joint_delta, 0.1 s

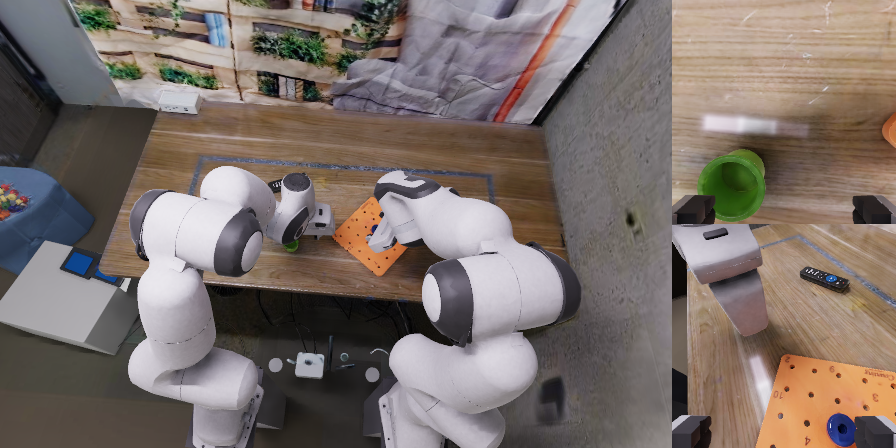R joints -44 5 54 -146 66 148 -67, 451 -124 171, 15 58 -80, 91 -40 -12, 78. L joints -9 21 -9 -139 6 157 19, 451 97 70, -5 0 -100, 5 -100 0, 75. Camera -104 -27 1222, 47 2 -88, 7 -100 2

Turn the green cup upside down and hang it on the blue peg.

R471538495516579412359500 L525469502455505536541502
